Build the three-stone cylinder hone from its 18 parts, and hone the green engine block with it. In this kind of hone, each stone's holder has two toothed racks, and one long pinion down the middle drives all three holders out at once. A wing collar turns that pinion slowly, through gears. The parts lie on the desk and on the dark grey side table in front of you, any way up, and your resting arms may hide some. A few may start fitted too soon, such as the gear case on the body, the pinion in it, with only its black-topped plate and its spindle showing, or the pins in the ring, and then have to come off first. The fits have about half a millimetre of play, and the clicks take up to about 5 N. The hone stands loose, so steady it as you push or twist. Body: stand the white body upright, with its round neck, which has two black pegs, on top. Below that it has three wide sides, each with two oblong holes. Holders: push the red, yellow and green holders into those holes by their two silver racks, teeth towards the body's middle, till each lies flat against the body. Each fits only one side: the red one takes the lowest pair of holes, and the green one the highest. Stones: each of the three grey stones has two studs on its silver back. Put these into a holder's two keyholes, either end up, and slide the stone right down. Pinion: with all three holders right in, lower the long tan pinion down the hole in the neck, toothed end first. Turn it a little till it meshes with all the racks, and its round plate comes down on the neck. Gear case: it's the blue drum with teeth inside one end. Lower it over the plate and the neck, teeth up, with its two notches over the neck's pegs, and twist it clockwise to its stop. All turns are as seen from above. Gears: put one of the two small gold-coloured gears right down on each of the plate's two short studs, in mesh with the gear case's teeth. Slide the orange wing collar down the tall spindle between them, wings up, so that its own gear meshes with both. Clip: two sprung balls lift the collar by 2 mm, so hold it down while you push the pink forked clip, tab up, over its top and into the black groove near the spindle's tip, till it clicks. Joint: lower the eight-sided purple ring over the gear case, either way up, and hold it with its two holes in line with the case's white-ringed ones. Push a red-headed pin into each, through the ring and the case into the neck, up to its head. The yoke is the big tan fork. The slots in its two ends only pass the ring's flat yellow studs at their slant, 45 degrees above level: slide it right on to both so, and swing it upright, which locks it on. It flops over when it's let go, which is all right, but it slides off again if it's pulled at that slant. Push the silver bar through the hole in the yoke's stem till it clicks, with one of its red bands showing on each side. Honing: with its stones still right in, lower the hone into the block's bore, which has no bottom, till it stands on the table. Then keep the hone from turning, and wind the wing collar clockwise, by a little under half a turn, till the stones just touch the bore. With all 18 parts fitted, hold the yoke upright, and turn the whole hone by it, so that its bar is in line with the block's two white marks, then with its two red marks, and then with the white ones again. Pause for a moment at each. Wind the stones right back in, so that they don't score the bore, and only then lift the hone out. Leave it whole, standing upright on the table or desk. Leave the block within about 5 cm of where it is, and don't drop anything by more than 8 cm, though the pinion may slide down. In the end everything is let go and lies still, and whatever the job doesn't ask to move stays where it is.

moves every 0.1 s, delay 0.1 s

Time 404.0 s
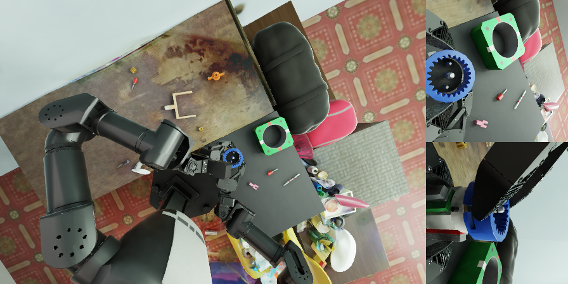C596 R522695221522525594597501478075e567637116 L523678216570571492489499401078e403625250

R500505498 L500505501
R500505498 L499504500
R500505498 L499503499
R500505498 L500504500
R500505498 L500504500
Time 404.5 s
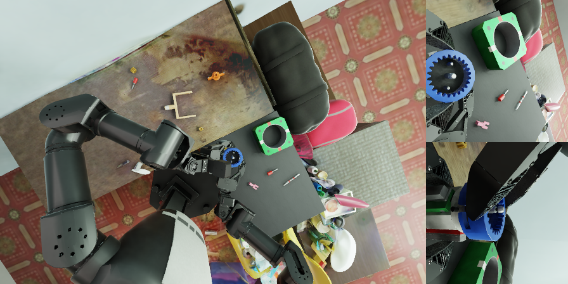C596 R522695221522525594597501478075e567637116 L523680216570571492489499401078e403625250

R500505498 L500503500500498500490
R500505498 L500503500500497500490
R500505498
R500505498 L500501500500501500490
R500505498 L500501500500502500490
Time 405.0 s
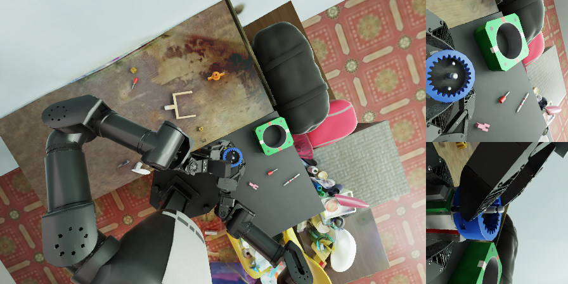C596 R522695221522525594597501478075e567637116 L523681216570571494491499400078e403626249

R500505498 L500501500500503500490
R500505498 L500501500501503500490
R500505498 L500501500
R500505498 L500501500500499500490
R500505498 L500502500
